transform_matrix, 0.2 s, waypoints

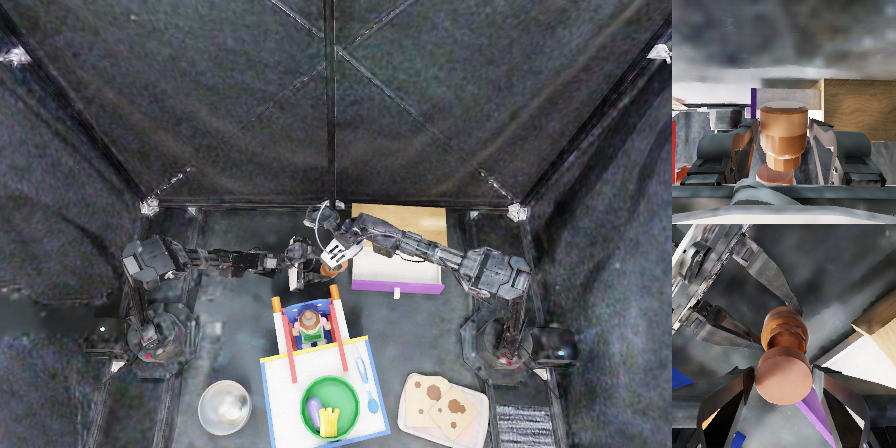R 194 -23 141, -3 23 -97, 71 -68 -18, 43. L 200 13 72, 6 -91 -40, 100 7 0, 51. Camera -231 -23 1260, 43 1 -90, 2 -100 0
right matrix: 0.702 0.711 -0.026 0.194 0.697 -0.680 0.230 -0.023 0.146 -0.179 -0.973 0.141; gripper: 0.043
left matrix: -0.027 0.998 0.059 0.200 0.401 0.065 -0.914 0.013 -0.915 -0.001 -0.402 0.072; gripper: 0.051

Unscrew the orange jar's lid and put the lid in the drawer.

right matrix: 0.836 0.549 -0.004 0.205 0.545 -0.829 0.124 -0.092 0.064 -0.106 -0.992 0.141; gripper: 0.000
left matrix: -0.029 0.998 0.058 0.189 0.312 0.064 -0.948 0.072 -0.950 -0.009 -0.314 0.122; gripper: 0.011
